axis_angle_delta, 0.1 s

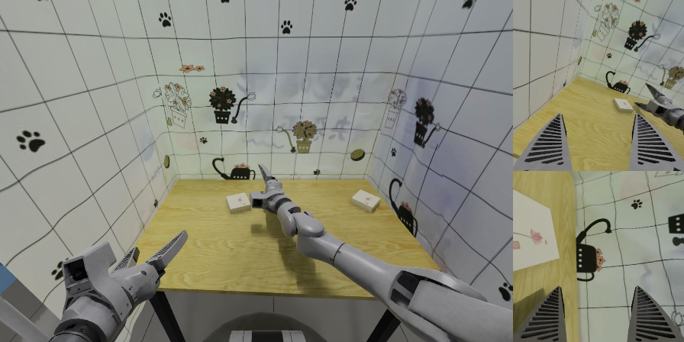R 630 16 97, 94 31 -15, 19 -8 98, 119. L 218 265 184, 94 2 -34, 13 -94 31, 118. Base. Camera -122 26 596, 85 0 -52, 0 -100 -1

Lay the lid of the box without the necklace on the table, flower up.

right position: -0.6 -2.2 -0.4; rotation: 0.71 0.00 -0.70 5.6
left position: 0.0 0.0 0.0
base: 0.0 0.0 0.0
